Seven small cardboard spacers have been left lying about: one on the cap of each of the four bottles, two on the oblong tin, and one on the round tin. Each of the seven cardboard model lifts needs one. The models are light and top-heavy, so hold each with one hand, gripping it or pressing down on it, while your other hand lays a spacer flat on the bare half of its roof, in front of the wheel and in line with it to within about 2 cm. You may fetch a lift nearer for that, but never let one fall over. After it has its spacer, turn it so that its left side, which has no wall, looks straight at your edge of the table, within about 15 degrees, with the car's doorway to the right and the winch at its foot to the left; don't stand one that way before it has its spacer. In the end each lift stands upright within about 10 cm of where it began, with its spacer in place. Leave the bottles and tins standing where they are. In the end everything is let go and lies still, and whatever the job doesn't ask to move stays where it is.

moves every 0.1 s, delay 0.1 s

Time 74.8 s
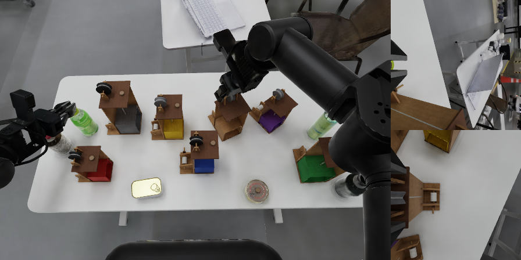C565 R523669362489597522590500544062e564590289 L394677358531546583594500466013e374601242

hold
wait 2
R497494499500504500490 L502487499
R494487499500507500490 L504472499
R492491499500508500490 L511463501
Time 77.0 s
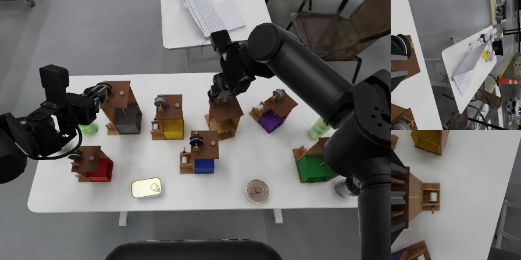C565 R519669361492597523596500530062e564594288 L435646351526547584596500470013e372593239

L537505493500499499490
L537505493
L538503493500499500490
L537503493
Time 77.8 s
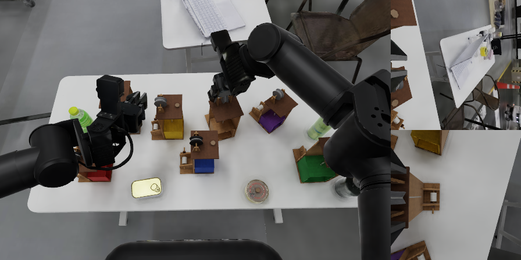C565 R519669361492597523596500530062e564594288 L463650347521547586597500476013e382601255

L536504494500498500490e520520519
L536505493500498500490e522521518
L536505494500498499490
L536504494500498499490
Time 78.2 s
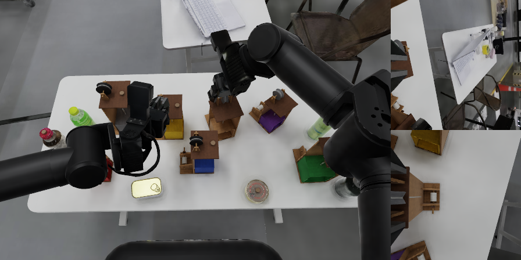C565 R519669361492597523596500530062e564594288 L478652344518547586598501479013e391607263

L536503495500497499490
L536504495500497499490
L536504494500497500490
L535504494500497500490
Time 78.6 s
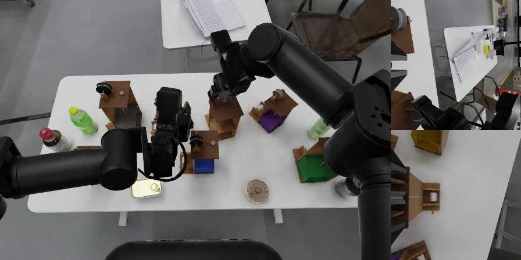C565 R519669361492597523596500530062e564594288 L492654342513547587599501484013e402613270

L536504495500498499490e533519510
L535504495500497499490e534520507
L534505494500496499490
L535504494500497500490
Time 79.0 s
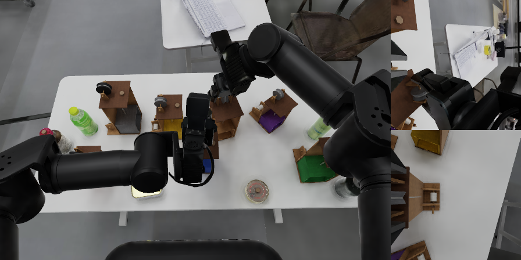C565 R519669361492597523596500530062e564594288 L506656340510547588599500489013e417620275

L535506495500497500490
L535506495500496500490
L529514500500497500490
L524518506500498499490e529516494
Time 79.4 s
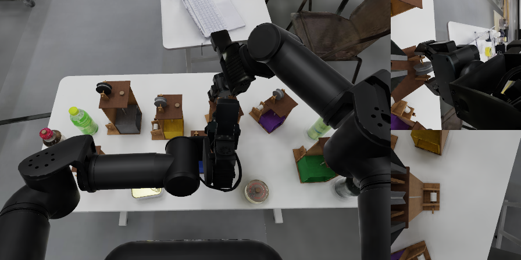C565 R519669361492597523596500530062e564594288 L520659339506547588600500493013e430624277

L511514506e517513494
L505512508
L502511514
L500511514
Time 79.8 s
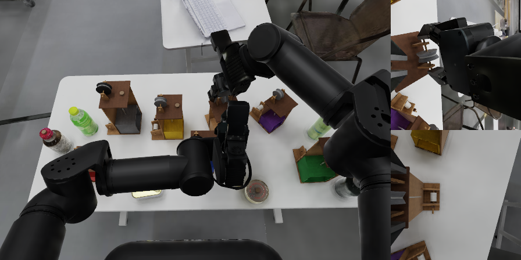C565 R519669361492597523596500530062e564594288 L523665343505547588600500494013e437628275

L501508510
L501506508
L501505507
L500505506
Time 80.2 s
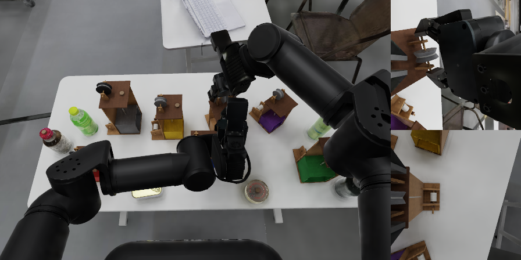C565 R519669361492597523596500530062e564594288 L523668347505547588600500495013e438628275

L500504506
L500503504
Re498495501 L501502504e503505497
Re498495501 L501503505
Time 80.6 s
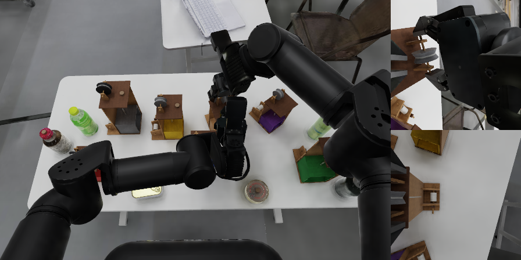C565 R519669361492597523596501529062e564594288 L523670348505547588600500494013e439629275

L500503503
L500500502500499500514
L499500501500499500512
L499500501500500500509
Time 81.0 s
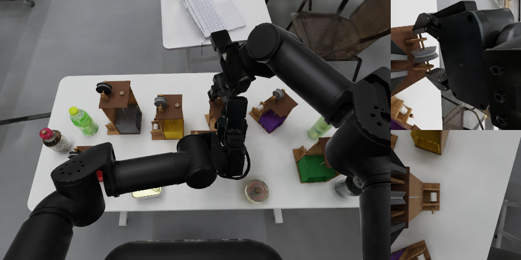C565 R519669361492597523596500530062e564593288 L524670349504547588600500495022e440630274

hold
hold
hold
L499487492
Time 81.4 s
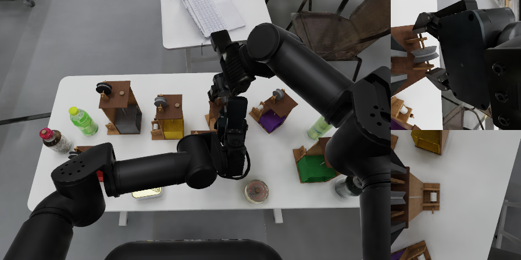C565 R519669361493597523596500530062e564593288 L524670349505547588600500495023e439630274

L498476484
R500494500500496500490 L493469486501501499540
R500488500500492500490 L485468491501502499540
R500489501500495499490 L488479496500501500533
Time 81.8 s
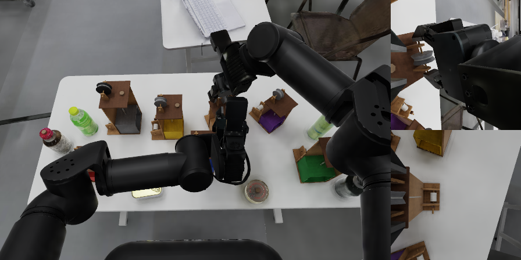C565 R519668361491597522594501535062e564591289 L520661343505547588600500494054e433628275

R500494501500492499490 L483488499501502500514
R499499500500485500490 L474492499500503500505e470500494
R500498500501483499490 L465494501500502500500e463500491
R499498499501482499490 L466496499500502499500
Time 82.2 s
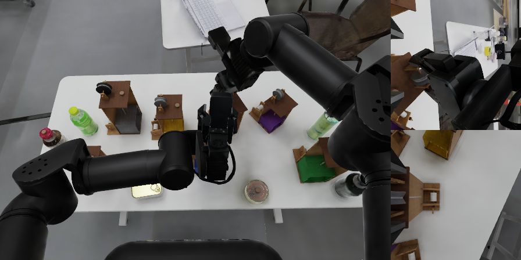C565 R519666361487597521586500551062e563587289 L510656343508547588600500491068e422625273

R500499498500481499490 L466499498500503500500
R502499500500482499490 L466498499500503500500
R502499500500482499490 L466498499500503500500
R503499499501482499490 L465499499500503500500
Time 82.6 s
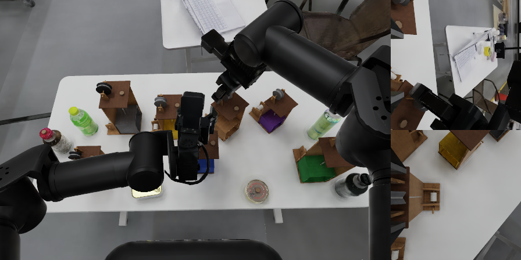C565 R519666361482597516569501573062e564584289 L496656342512547587599500487068e407623268

R503499499501482499490 L465500499500503500500
R504499499500482499490 L465501499500503501500
R503500499500482499490 L465501499500503501500e471494478
R504500500500482499490 L466501500500503500500e472494476
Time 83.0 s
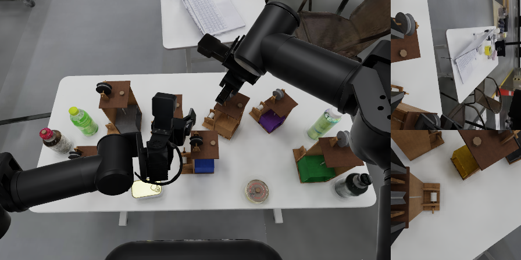C565 R519666360478597511546500589062e566581288 L482656342516547587598500481068e394618261

R504500499500482500490 L465504499500502499500
R504500499501482500490e509503498 L465504498500502500500
R505500499500483499490e508505499 L465504498500502501500
R501501498499483500490 L465503499500503500500
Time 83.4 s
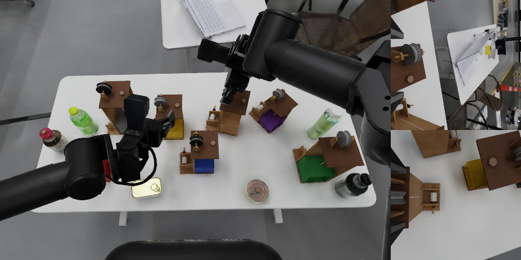C565 R521666360477597505520500598062e569581288 L468658341520547586597500477068e384614251

R501504499500483500490 L465504499
R504506500500484500490 L464504500501502500500
R504509500500491500490 L466504499501503500500
R503511500 L464505499500502501500
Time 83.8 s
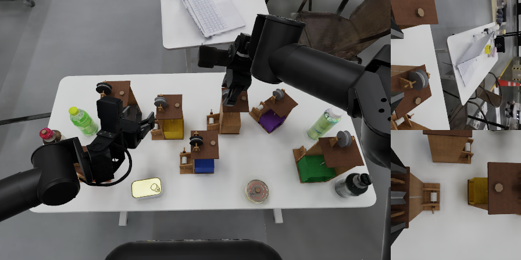C565 R521667359476597500499500600062e569582288 L455659341525546585596499473068e377608242

R501508500500499500523 L464506499499502501500
R500503500500499500523 L463505499499502501500
R500501501500500500520 L463505500500502501500
R500501500500500500506 L464505500500502500500
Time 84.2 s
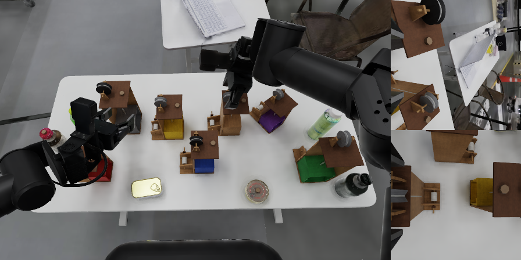C565 R521669359476597499498500600083e570583288 L440660340528547584595500468068e372602234

R500487500500501500500 L464506499500502500500
R501473500 L463506499500502501500
R512471504501507499500 L463507499499502501500
R522478506501514498500e514491496 L464506499500502500500
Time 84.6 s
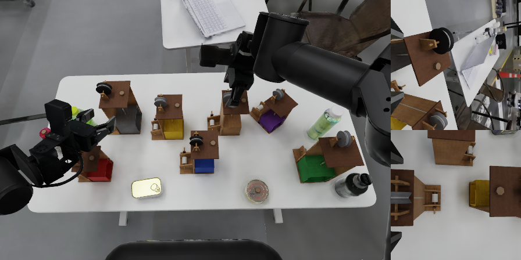C565 R523662359476597500503500600083e572580287 L426662340532547582593499464068e369598228

R528489506500517497500e514498496 L464505499500502500500
R527496506500518498500 L463507498499502501500
R529502504499518498500 L463505499500502501500
R530504505499518498500 L463505499500502501500
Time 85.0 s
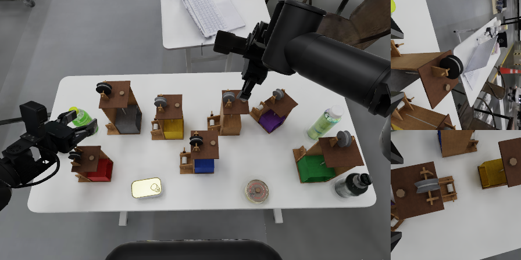C565 R535660362482598505528500596083e575579286 L413663339535547581592499460068e368595224

R531506506499519498500 L463506499500502501500
R531506505499519498500 L464506499500503500500
R531507505499519498500 L464508499
R531507505499519498500 L463509499500502501500
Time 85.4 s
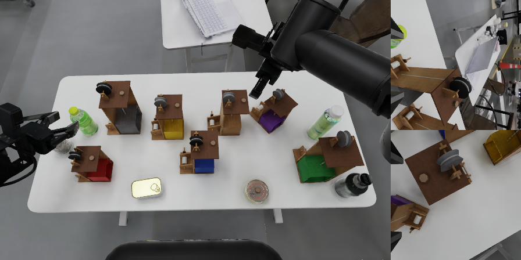C565 R548662364487599509553500585083e576581286 L398665339539546580590499456068e368594222

R531509505498518498500 L465511499
R529510505498518498500 L466512499500502501500
R525513504498517498500 L471513499499503500500
R519514503498513499500 L474512499
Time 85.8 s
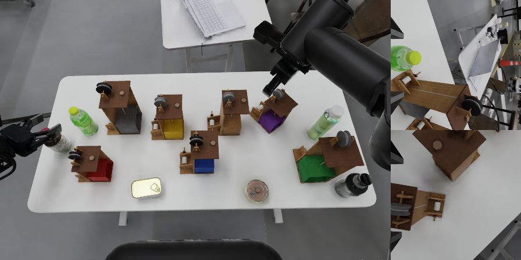C565 R561666367492599509573499568083e573585287 L385669338542547578588500452068e368596223

R515513502498510499500 L479509500500501500500
R508508501499506499500 L489506500
R502503500 L491505500
L491505499
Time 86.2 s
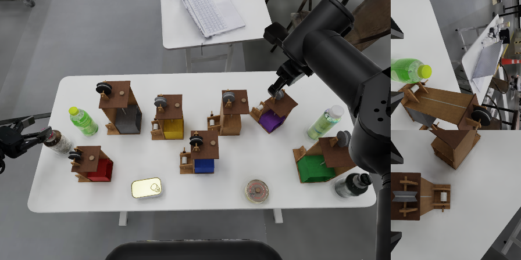C565 R565669367494599508579500561083e569588288 L379671338543547577587500451068e369598225

L490505499500501500500
L492505499
L493504500
L494504500
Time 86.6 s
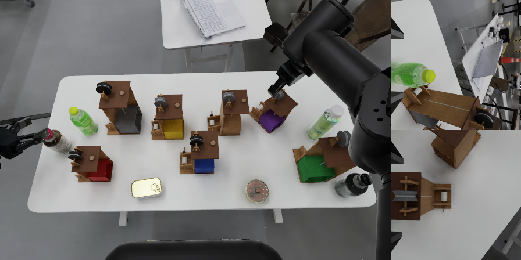C565 R565669367494599508579500561083e569588288 L375673338544547577587500451068e370600227

L494504500500501500500
L494504499
L496503499
hold
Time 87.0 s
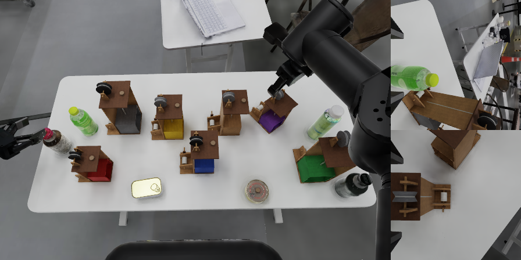C565 R565669367494599508579500561083e569588288 L372674337544547577587500450068e370601227

hold
hold
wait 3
R499505500 L501505501500500500460
R499510501 L501509502500500500460
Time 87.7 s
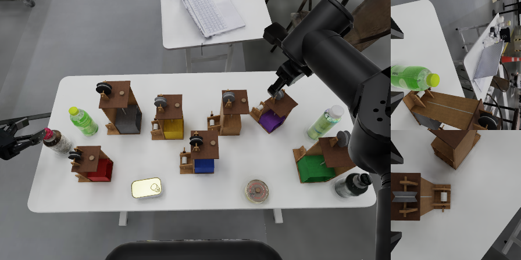C565 R565669367494599508579499561083e568589288 L372674338544546577587500450057e370602228

R498513501 L502512501499500500468
R499513500 L501512501499500500487
R500508500 L500507501
R501507500 L500506500
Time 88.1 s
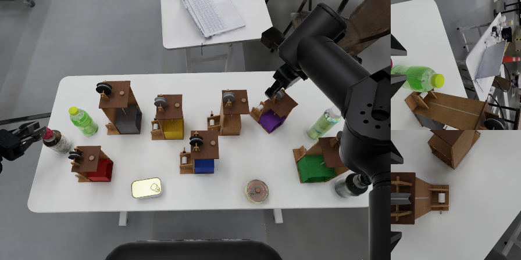C565 R564674367494599508579500561083e566591288 L373679338544547576586500450025e371604230

R500507501 L499506500
R500507500 L500506500
R500506500 L500506500
R501506501 L500506500
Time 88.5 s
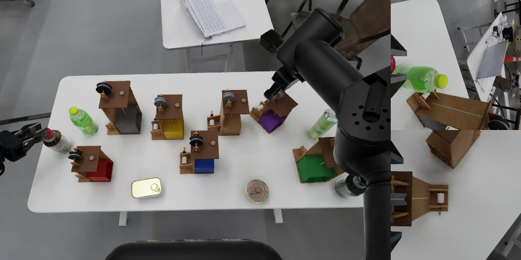C565 R564676368494599508580500561083e564593288 L373681338544547576587500450025e372606231

R501507501 L500505500
R501506500 L500503500
R501503499500500500460 L500501500500500500476
R501500500500500500460 L500501500500500500475
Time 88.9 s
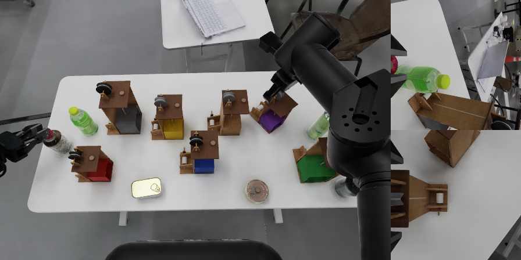C565 R563678368494599508579500561073e563595288 L373682338544547576587500450014e372607231

R502500500500500500460 L500500500500500500487
R503500500500500500460 L500500500500500500488
R502500500500500500460 L500500500500500500488
R502499501500500500460 L500500500500500500488
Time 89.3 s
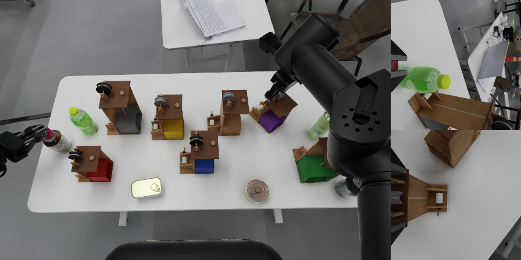C565 R563678368494599508579500561062e563595288 L373682338544547576587500450013e372607232

R502500500
R500500500
hold
hold
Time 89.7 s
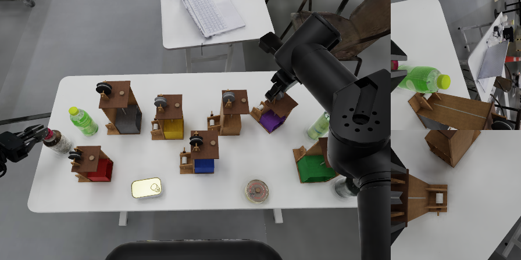C565 R564678368494599508579500561062e565594288 L373682338544547576587500450013e372606231

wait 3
R502494494500502500490 L502486499
R504487488500504500490 L505472499
R506488481500508501490 L513468499
R506494476501510501490 L523472499
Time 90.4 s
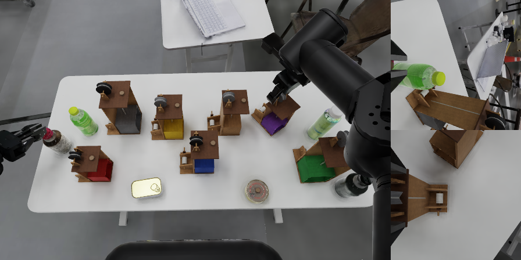C565 R566675363495600509584499555062e573592286 L375675337544548576587500451013e370601228

R503498471500511501490 L531480496501502500490
R502498469500512501490 L533484496
R497499468500513502490 L534487495
R496500468500515502490 L534487495500502500490
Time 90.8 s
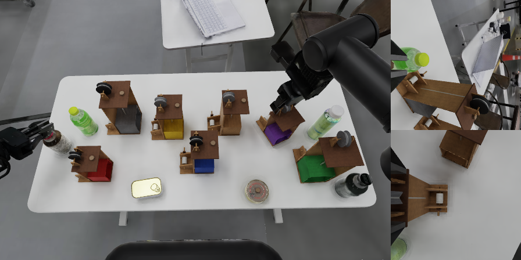C565 R567674351498599510592498539062e588593281 L388669336544547576586500450013e368596223

R492502469500516502490 L534488495
R489502468500517501490e531513476 L534488496
R485502469499517501490e529509476 L535490495501502500490
R485504469498516499490 L535490495
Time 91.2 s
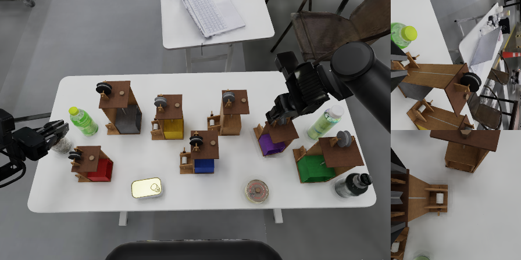C565 R561674340498599511599501516062e599599273 L402666333546548575585500448013e368593221

R479504475499514499490 L534491495
R475503478500513500490 L534491495
R472502482500512500490 L535492494501502500490
R471502484499512500490 L535492494
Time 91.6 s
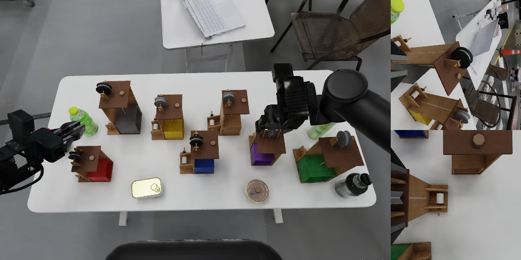C565 R552675331501599511600499495062e604603268 L416664331547547575585500447013e368592220

R474503489500509501490 L535492495
R478506491500506501490 L536492495500502499490
R487508495e497498504 L537492495
R493510497e498495504 L535491496
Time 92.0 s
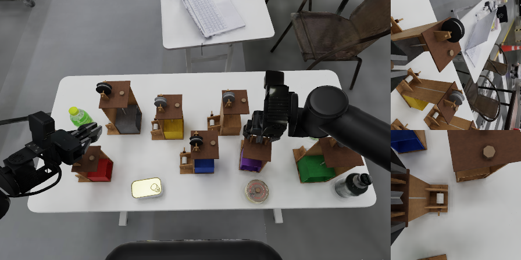C565 R544677327501599510599501484062e604605267 L430662329547548574584500446013e368593222

R500505500 L536491495501502500490
L536491495
L536492495
L537492495501502499490
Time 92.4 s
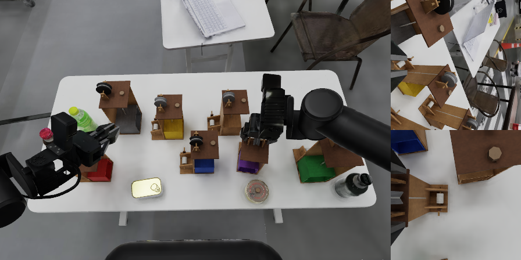C565 R544678327501599510599500484062e604603268 L444659327548548574584500445013e369596225

Re500491503 L536492495
Re500490503 L536491495
L536491495500502500490
L536491494e507518513
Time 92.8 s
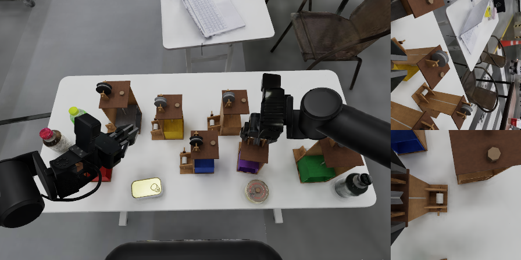C565 R544678328502599510599500485062e604602269 L458657325549548573583499444013e371601231

L535491495e509521513
L536494493500502499490
L536494493
Re500491503 L536492494
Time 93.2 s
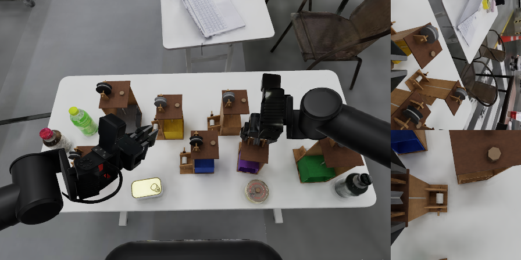C565 R544678328502599510599500485062e604601269 L472655323550548572582500443013e375608237

Re500490503 L536491495
L536491495501502499490
L536492494
L536494494
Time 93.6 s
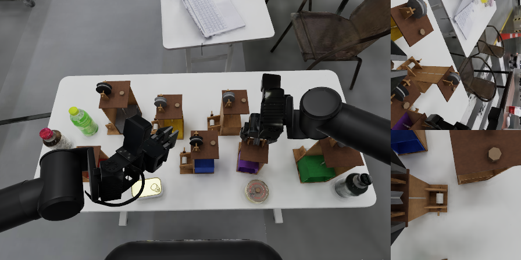C565 R544678327501599510599500485062e604599269 L486653321551547572582500442013e381615246

L536496494501502500490
L536497494
L535498495
L536499494500502500490e528520516
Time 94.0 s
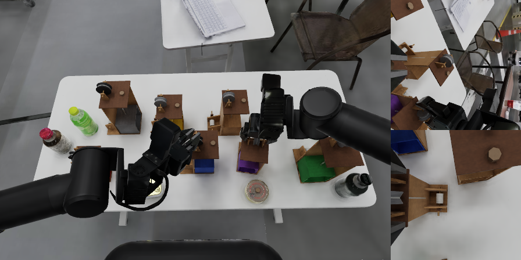C565 R544678327501599510599500485062e604599269 L501652318552547571581500441013e391622254

Re499493502 L534503494e529521513
Re499492502 L533506495
L532512495
L532516494500502500490
